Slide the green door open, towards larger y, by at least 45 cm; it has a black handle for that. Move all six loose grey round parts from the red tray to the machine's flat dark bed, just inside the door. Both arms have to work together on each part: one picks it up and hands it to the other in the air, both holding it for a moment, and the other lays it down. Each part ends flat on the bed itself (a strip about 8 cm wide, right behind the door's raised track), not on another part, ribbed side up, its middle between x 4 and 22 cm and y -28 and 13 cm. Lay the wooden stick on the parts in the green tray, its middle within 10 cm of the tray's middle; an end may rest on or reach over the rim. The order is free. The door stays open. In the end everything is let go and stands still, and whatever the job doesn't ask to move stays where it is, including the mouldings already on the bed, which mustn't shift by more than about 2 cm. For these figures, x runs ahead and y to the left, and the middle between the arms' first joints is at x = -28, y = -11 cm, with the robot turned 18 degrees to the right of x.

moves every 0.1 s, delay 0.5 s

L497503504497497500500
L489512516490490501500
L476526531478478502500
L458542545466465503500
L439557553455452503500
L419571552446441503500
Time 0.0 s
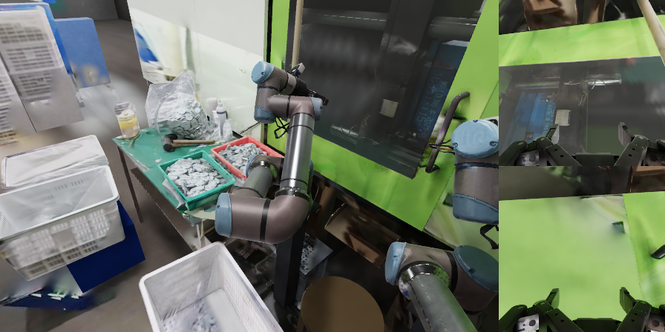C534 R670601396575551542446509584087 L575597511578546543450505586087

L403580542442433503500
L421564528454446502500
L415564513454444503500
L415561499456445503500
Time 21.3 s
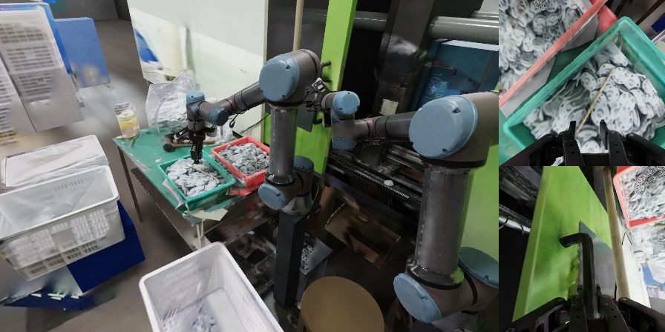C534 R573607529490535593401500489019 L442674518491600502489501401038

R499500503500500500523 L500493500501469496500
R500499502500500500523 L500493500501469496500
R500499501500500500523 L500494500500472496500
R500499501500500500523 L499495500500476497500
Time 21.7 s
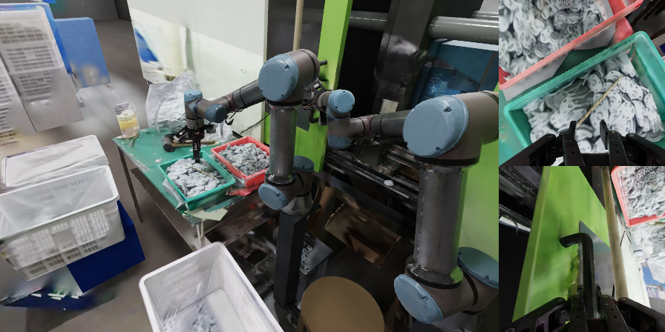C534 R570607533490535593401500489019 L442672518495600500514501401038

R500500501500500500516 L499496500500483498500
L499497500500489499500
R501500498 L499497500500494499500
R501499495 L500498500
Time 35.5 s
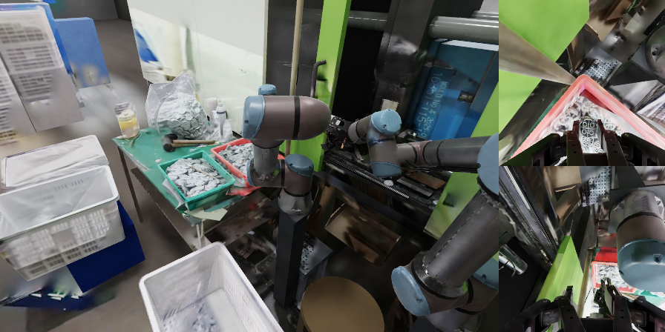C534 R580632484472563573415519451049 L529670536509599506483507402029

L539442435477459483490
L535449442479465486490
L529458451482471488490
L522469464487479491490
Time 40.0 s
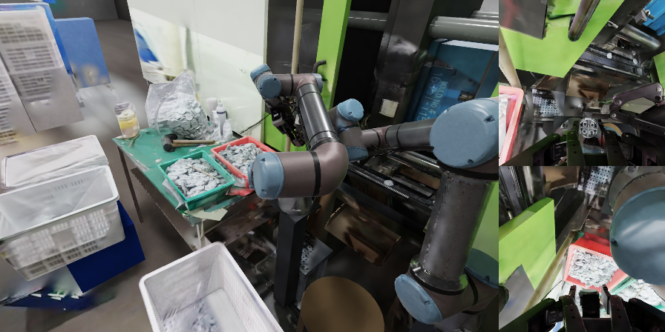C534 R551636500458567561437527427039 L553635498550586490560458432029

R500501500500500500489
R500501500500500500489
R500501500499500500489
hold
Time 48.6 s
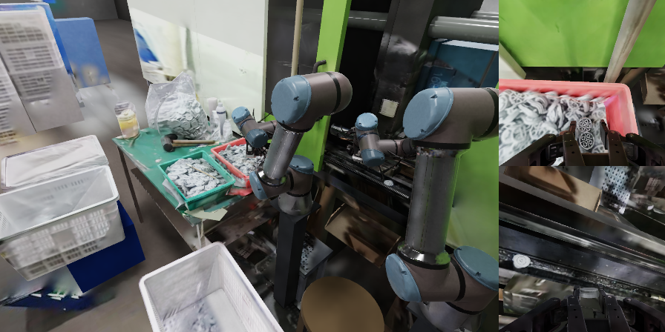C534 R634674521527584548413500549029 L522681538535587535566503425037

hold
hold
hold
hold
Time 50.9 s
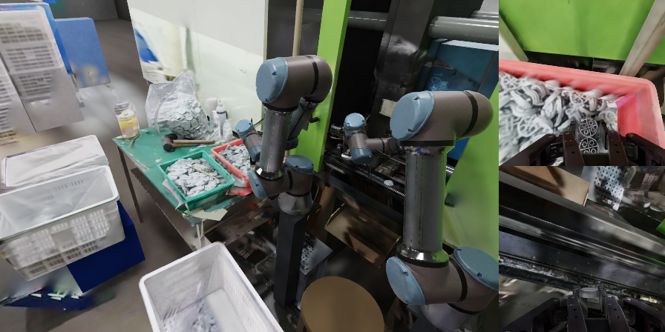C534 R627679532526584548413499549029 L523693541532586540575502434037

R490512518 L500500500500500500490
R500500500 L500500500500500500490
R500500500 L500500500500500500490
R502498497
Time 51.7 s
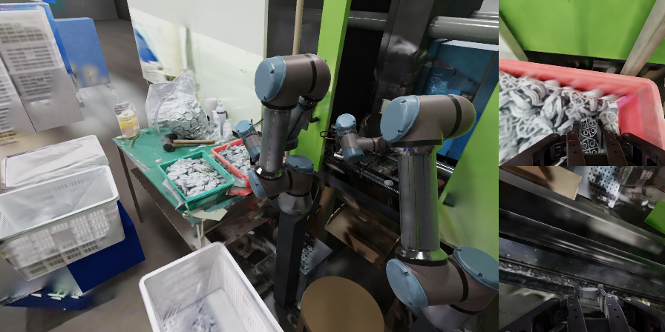C534 R622683540526584548413499549029 L524694541532586540575503434028

R500513511 L500498499
R500518514 L499495499
R500519516 L498491498
R500520516 L497487497
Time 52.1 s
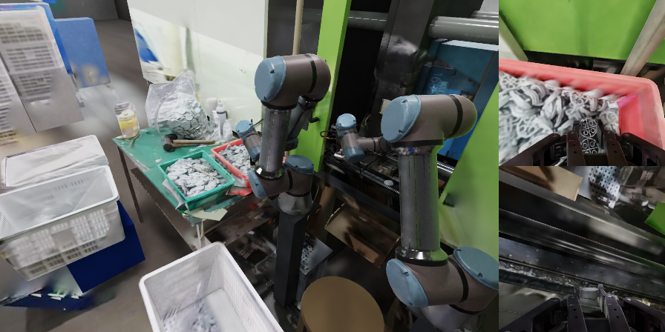C534 R622683540527584548413499549029 L524694541532586540575503434028

R500519515 L496484496
R501517514 L495483494
R501515511 L494483493
R502513509 L493483492
R502510507 L493483492
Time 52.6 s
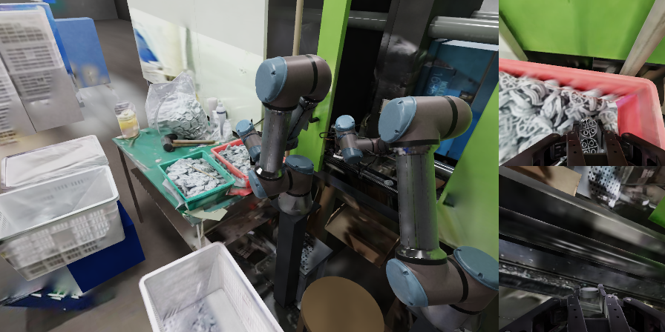C534 R622686542527584548413500549029 L523693541532586539575502434028

R502508505 L492483491
R501506504 L494486493
R501504503 L496490496
R500503502500500500514 L498494498
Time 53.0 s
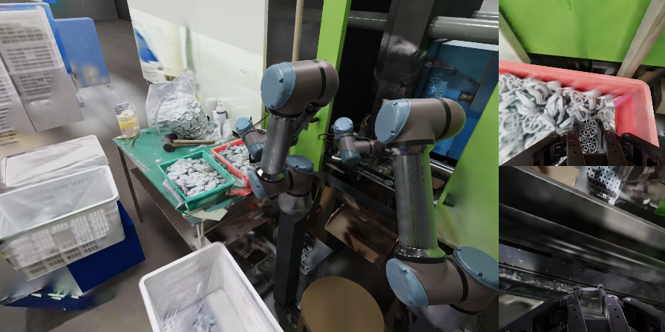C534 R622690546527584548413500549029 L522689539532586539575502434028

R500502501500500500509 L499496499
R500502501500500500509 L499497500
R500502501500500500509 L499498500
hold
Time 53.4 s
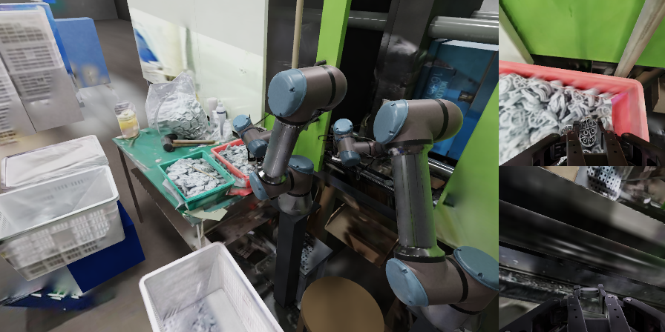C534 R622692547527584548413500549029 L521686537532586539575502434028

hold
R499498498
R498495497
R497490494
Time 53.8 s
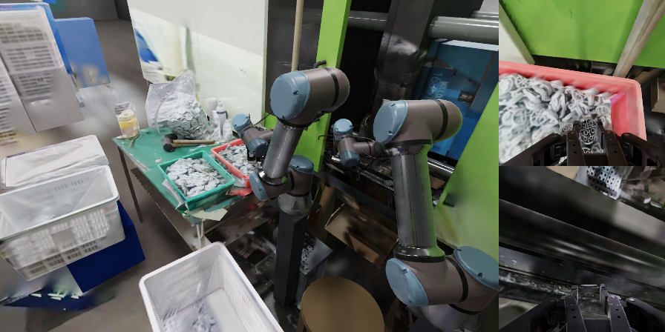C534 R622692547527584548413500549037 L520685537532586539575502434028

R495485491
R494481489
R495479487
R497479485
R499479483
R502481482500500499512
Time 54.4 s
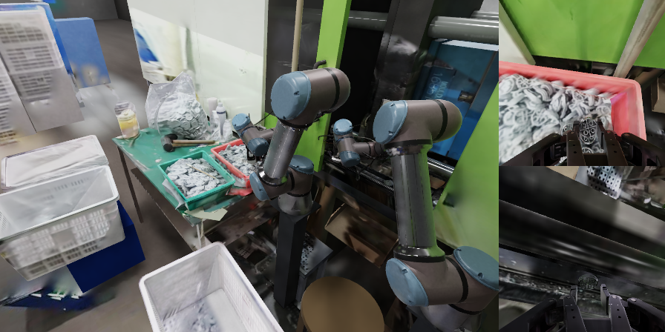C534 R622692547527584547413500549038 L520684537532586540575503434028

R504483481500500499512
R507485480500500499512
R509487480500500500512
R511488480
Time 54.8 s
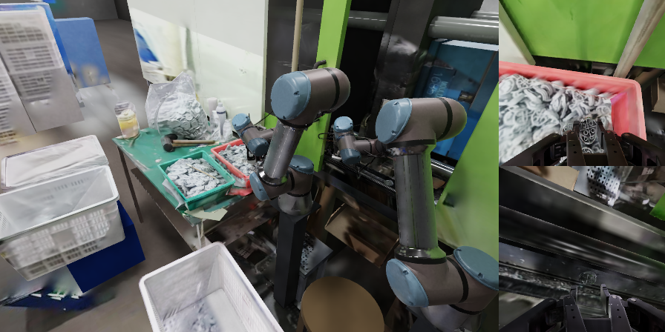C534 R621688544527584548413499549038 L520684537532586540575503434028

R512488480
R512488480
R513488480
R513488480
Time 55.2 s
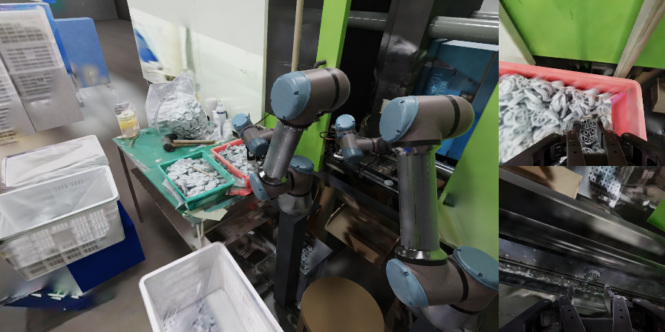C534 R622684540527584547413500549048 L520684537532586540575503434028

R512489481
R509491485
R509492486
R508492486
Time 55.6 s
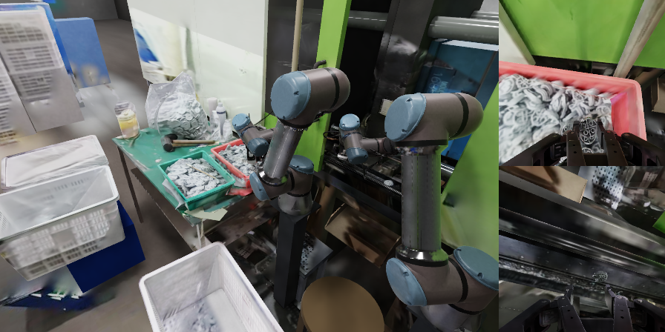C534 R625682536527584547413500550050 L520685537532586540575503434028

R508492487
R508492487
R508493488
R507493488
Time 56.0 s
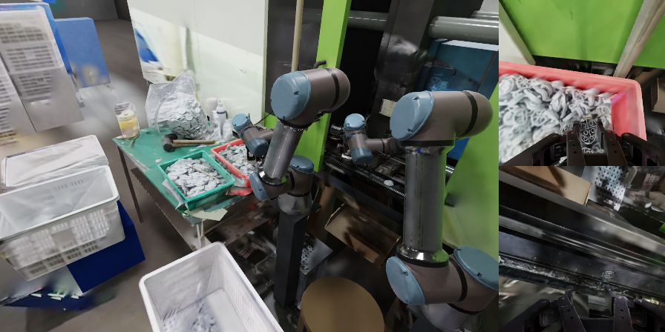C534 R627680532527584547413500550050 L520685537532586540575503434028

R506494489
R506494490
R505494491
R505494492
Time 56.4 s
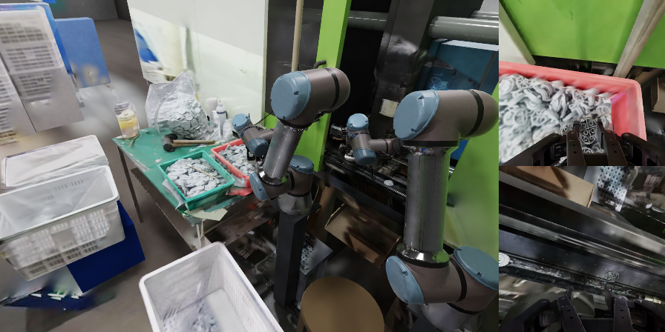C534 R630678528527584547413500550050 L520685537532586540575503434028

R504495493
R504495493
R504495493
R503496494
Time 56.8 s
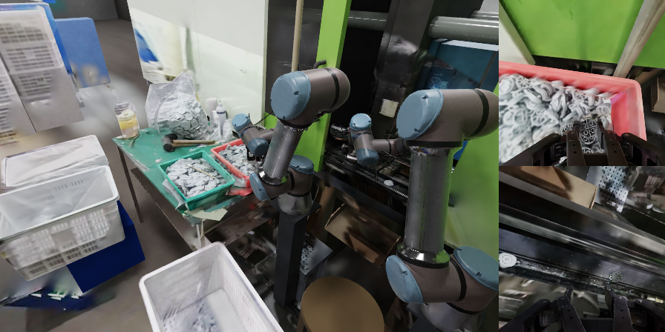C534 R631677526527584547413500550050 L520685537532586540575502434028

R503496495
R503496495
R502497496
R502497496
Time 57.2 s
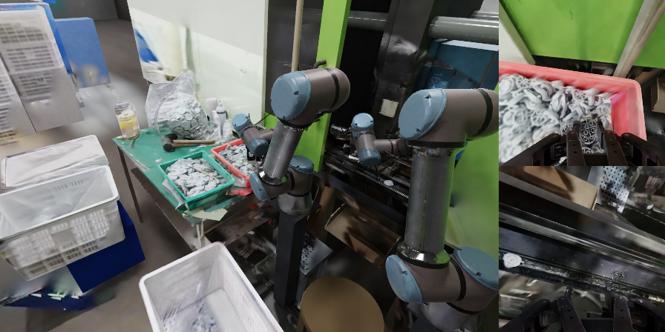C534 R632676525527584547413500550050 L520685537532586540575502434028

R502497496
R502497495
R502496495
R502496495
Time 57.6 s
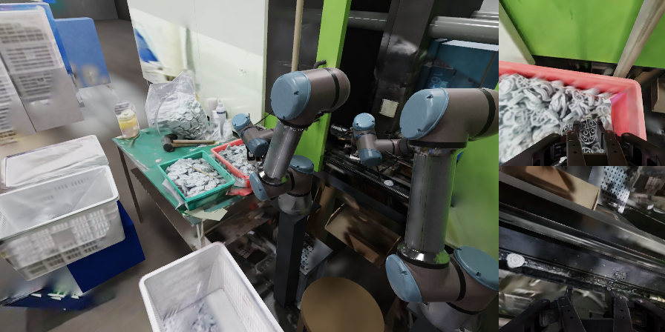C534 R633676523527584547413500550049 L520685537532586540575502434028

R502496496
R502497496
R502497496
R502497496
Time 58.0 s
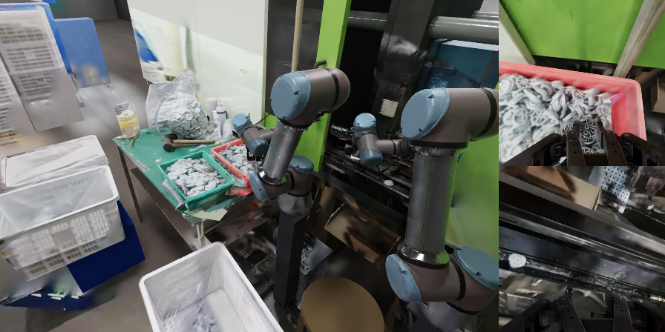C534 R633675523527584547413500550049 L520685537532586540575502434028

R502497497
R501497497
R501498498
R500498498
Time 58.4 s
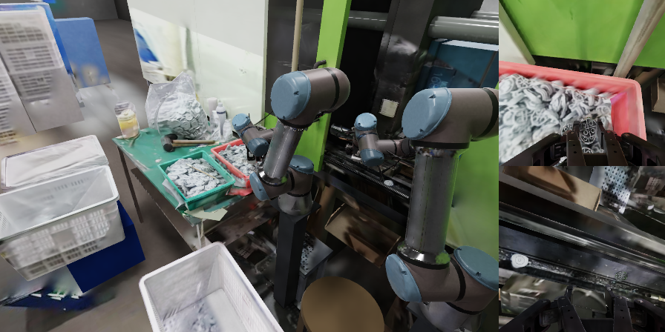C534 R634675522527584547413500550049 L520685537532586540575502434028

R500498499
hold
hold
hold
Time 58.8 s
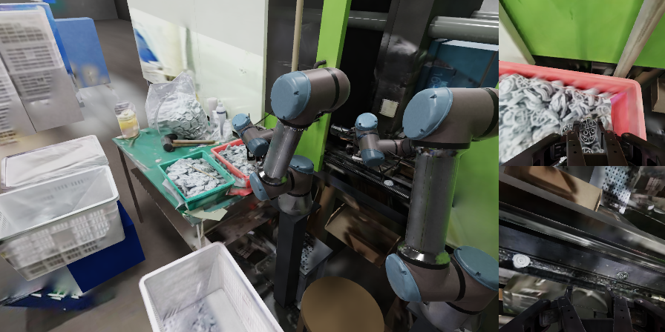C534 R634674521527584547413500550049 L520685537532586540575502434028

hold
hold
hold
L501499501
L503496501499500499490
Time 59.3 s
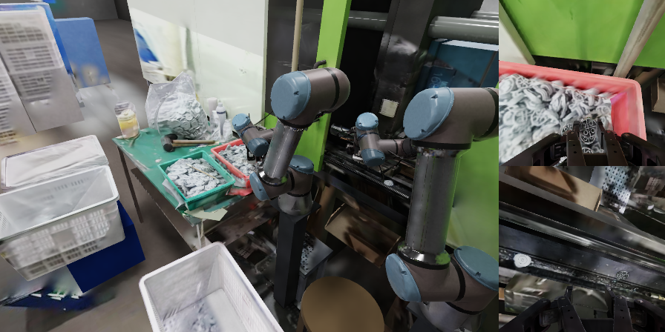C534 R634674521527584548413500550049 L520685537532586540575502434028

L507492502498501498490
L511487502496502497490
L516480502494503496490
L521474500492503495490
L526467498490504494490
L530461494489504493490
L534455488488505493490
L538449482487505493490
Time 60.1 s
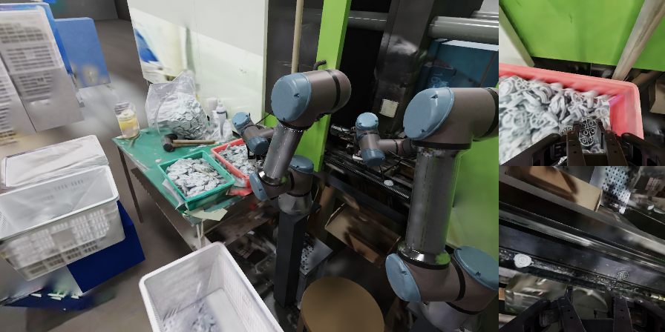C534 R634674521527584548413500550049 L521683537533586538575501434028

L540445474486506494490
L542442466485506494490
L542441458484506494490
L541441450484506495490
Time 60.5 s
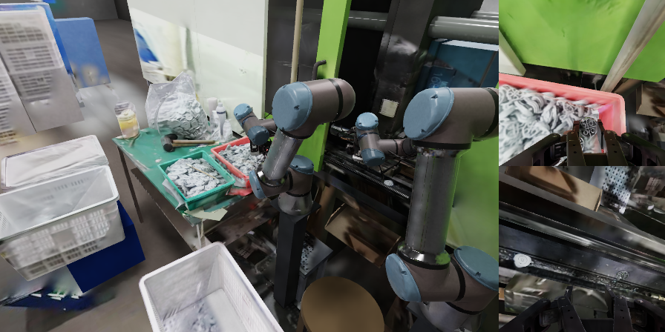C534 R634674521527584548413500550049 L527676537538587531573492432028

L538442444484506496490
L535445439485505496490
L531448436486505497490
L526454436487505498490
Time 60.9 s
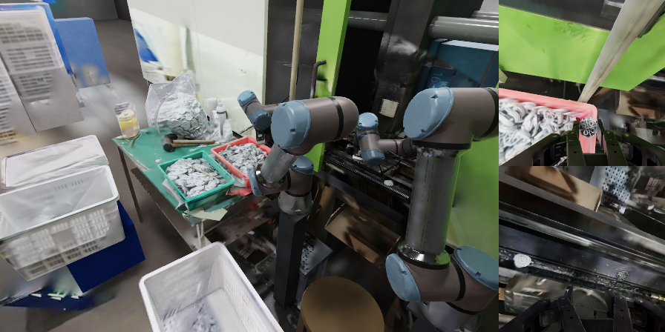C534 R634674521527584548413500550049 L535665533543588521569482430028

L522459439488504498490
L517466444490504499490
L513473453491503499490
L509481465494502499490
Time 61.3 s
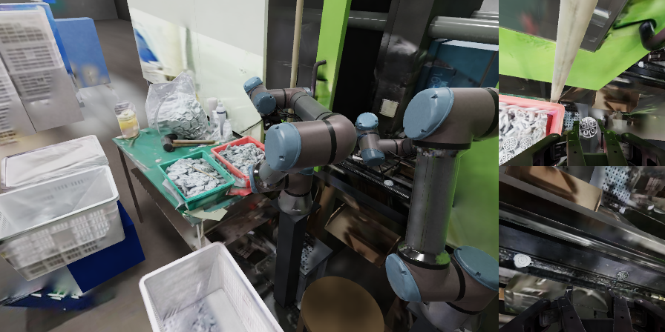C534 R634674521527584548413500550049 L546649520548588505564469430028

L505488477496501500490
L503493487
L501496493
L501498496
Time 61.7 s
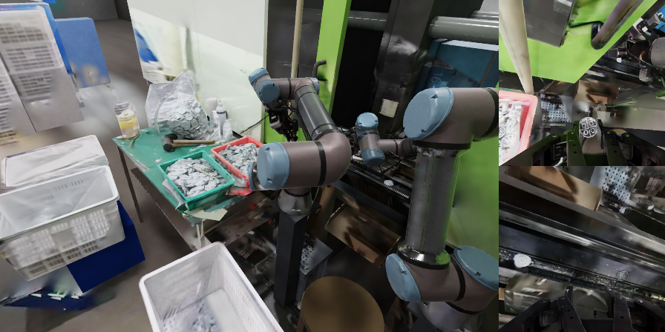C534 R634674521527584548413500550049 L551640507549587496561462431028

L500499498
hold
hold
hold
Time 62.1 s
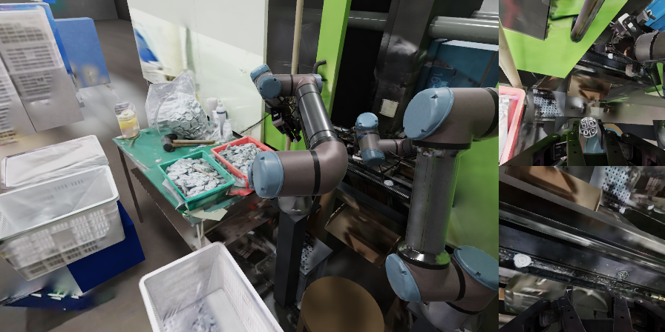C534 R634674521527584548413500550049 L553635499550586491560458432028

hold
R496499500500498500500
R486495499500493499500
R471488498500485499500
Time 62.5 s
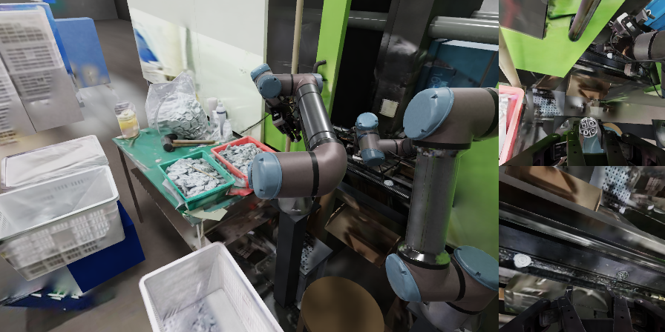C534 R634674521527584548413500550049 L553635498550586490560458432028

R452479496501475498500
R433471494502466497500
R415462489504457496500
R401455483506450495500
R390449476508445493500
R384444468510441492500
R410456473509454493500
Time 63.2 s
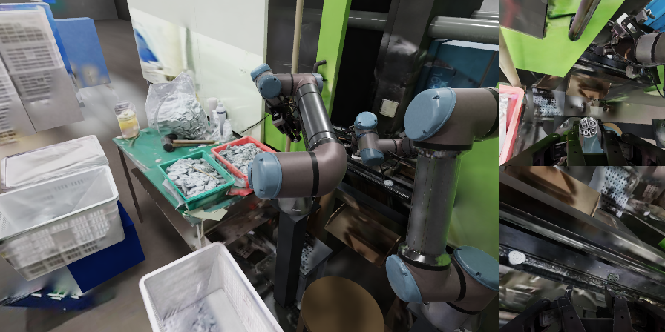C534 R628672521522584550408500540049 L553635498549586490560458432028

R410454467511454493500
R412453462513454493500
R410450456515452492500
R411449452516452492500
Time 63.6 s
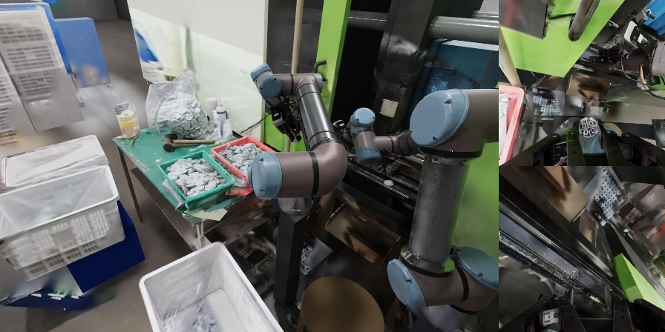C534 R606662517504581559400503502049 L553635498549586490560458432028

R420453452516456492500
R434460457514463493500
R451470466511473495500
R469480477508482497500
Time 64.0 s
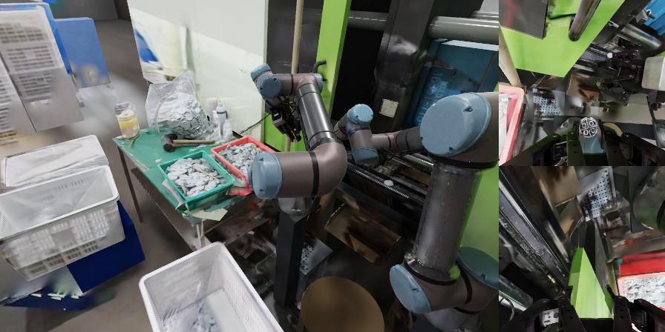C534 R583650510483576563408511463049 L553635498549586490560458432028

R482488486505490498500
R491494493503495499500
R496497497
R498499499
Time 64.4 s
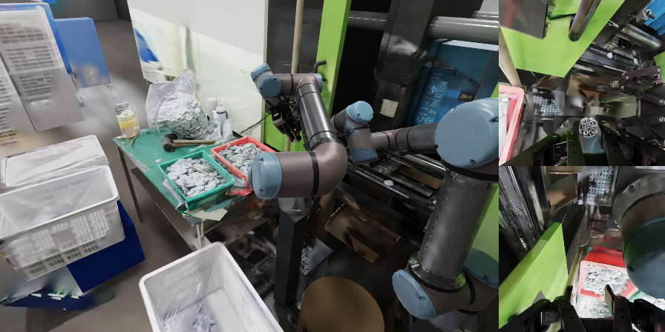C534 R564639499465570562428523434049 L553635498549586490560458432028

hold
hold
hold
hold
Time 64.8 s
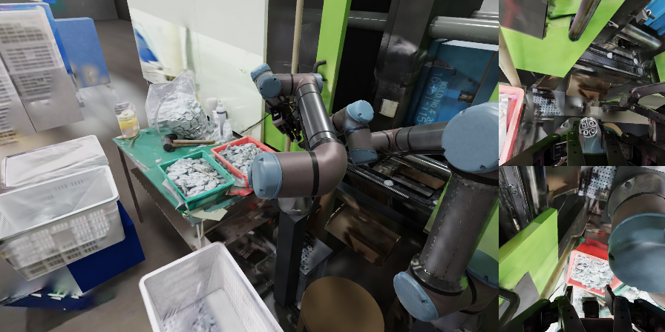C534 R558636495459567562437528428049 L553635498549586490560458432028

R496501504
R492501507
R488502511500500500492
R486502513500500500492
R487502512500500500492
R488501512
R489501511
R491501509
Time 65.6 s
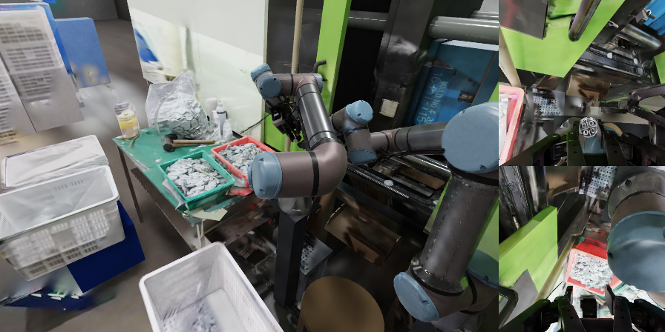C534 R556635495459567562437528427049 L553635498549586490560458432028

R492501508
R495501505
R497501504
R498501503499500500476
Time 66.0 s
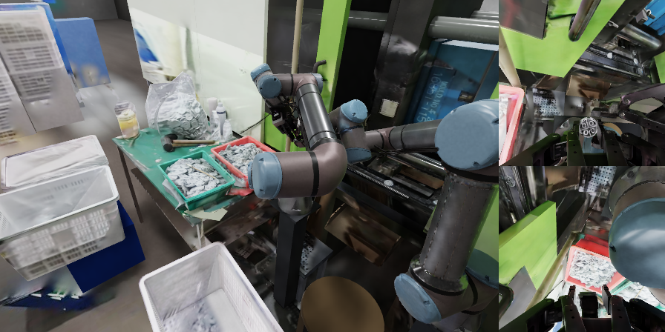C534 R553636498459567562437528427041 L553635498549586490560458432028

R499501502499500500476
R499501501499500500476
hold
R500501501500500500489
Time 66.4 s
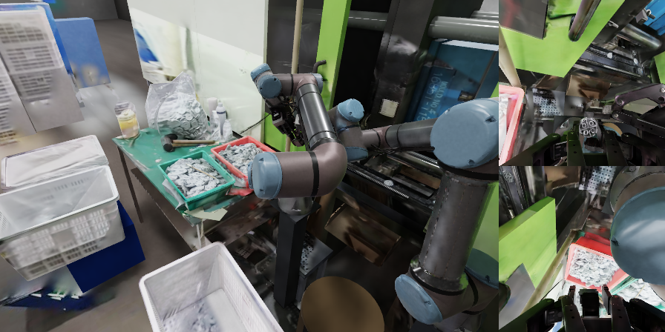C534 R551636499458567562437528427041 L553635498549586490560458432028

R500501500500500500489
R500501500500500500489
hold
hold
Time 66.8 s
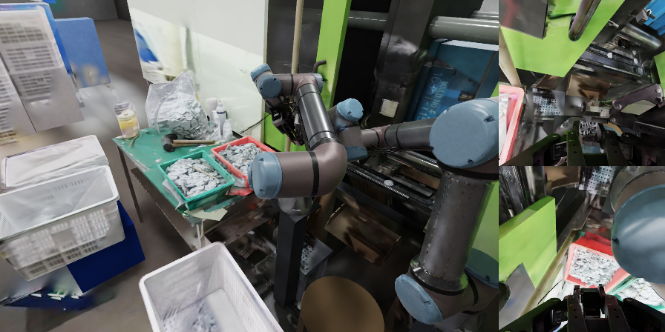C534 R551636500459567562437528427029 L553635498549586490560458432028

hold
L500500500500500499514
L500500500500500499510
L500500500500500499510
L501500500500500500510
L499497500
L497495501
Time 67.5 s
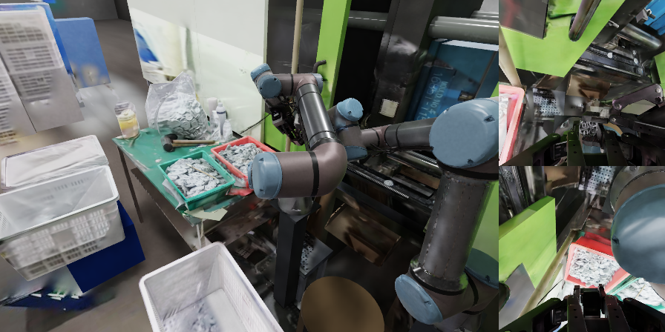C534 R551636500459567562437528427029 L553635498549586490560458432028

L496493501
L495492501
L495492502
L494492502
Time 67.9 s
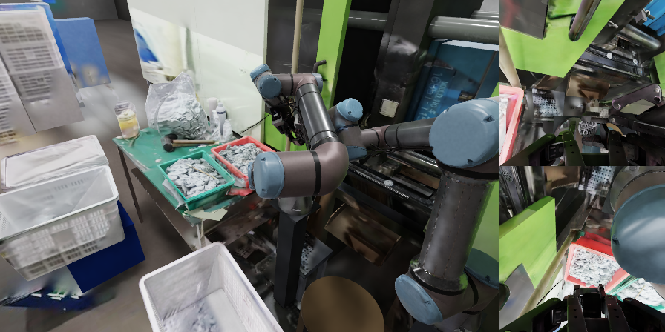C534 R551636500459567562437528427029 L553635498550586490560458432038

L494493502
L495493502
L495494502
L496495502
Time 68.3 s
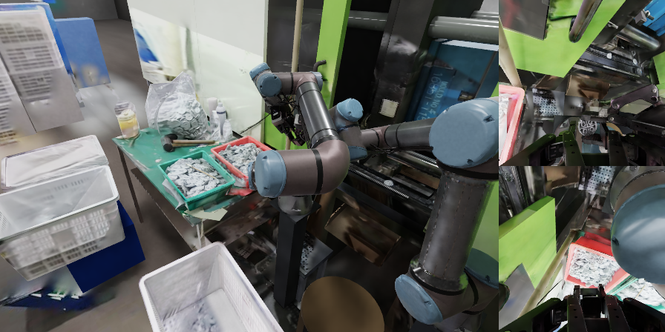C534 R551636500459567562437528427029 L552634498550586490560458432038

L496496502
R501496499 L493494503
R502493497 L490492505
R502493497 L491492505
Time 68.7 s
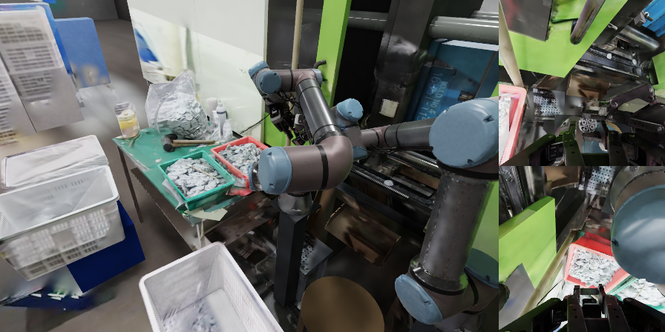C534 R551636500459567562437528427029 L551632499550586490560458432038

R502493498 L493494504
R501495499 L496496502
R501497499 L498498501
R500498500 L499498501
